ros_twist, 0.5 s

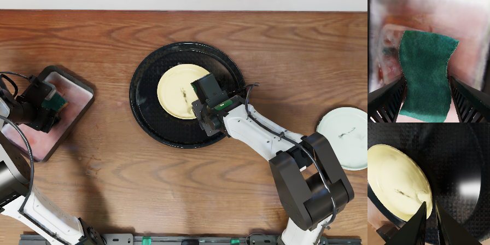R 367 -35 38, 34 18 -92, -80 -46 -39, 16. L 370 434 21, 30 -15 -94, -44 -90 1, 72. Camera 49 17 885, 33 1 -94, 1 -100 0

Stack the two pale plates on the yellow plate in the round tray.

right_twist: {linear: {x: 0.000, y: -0.001, z: 0.000}, angular: {x: 0.00, y: 0.00, z: 0.00}}
right_gripper: {position: 0.036}
left_twist: {linear: {x: -0.001, y: 0.000, z: 0.001}, angular: {x: 0.00, y: 0.00, z: 0.00}}
left_gripper: {position: 0.086}
